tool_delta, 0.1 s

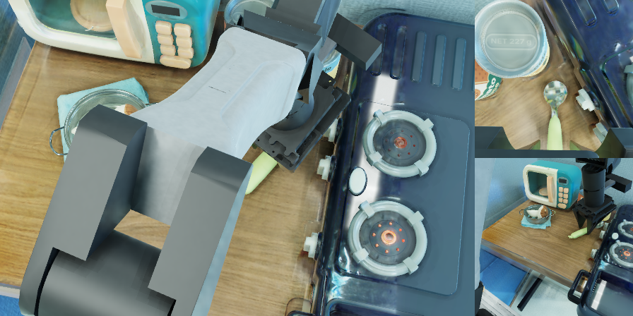R 38 735 324, 18 96 22, 76 0 -65, 40. Camera 756, 0 92 40, 100 0 0

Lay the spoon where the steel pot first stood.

R499500500500499500494
